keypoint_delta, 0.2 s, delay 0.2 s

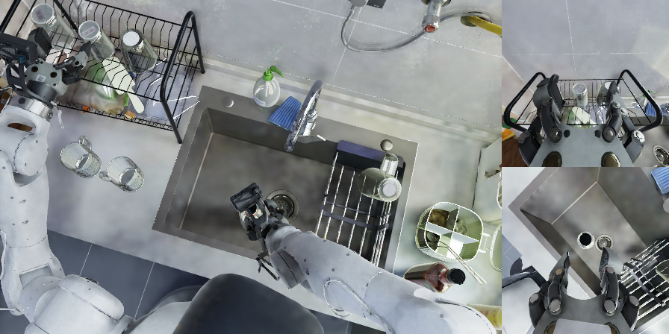R 18 1058 174, -32 81 49, 83 -1 55, 57. L -368 768 481, 29 2 96, 96 1 -29, 81. Camera 1173, 0 96 27, 100 0 0

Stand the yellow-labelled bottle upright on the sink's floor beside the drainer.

done
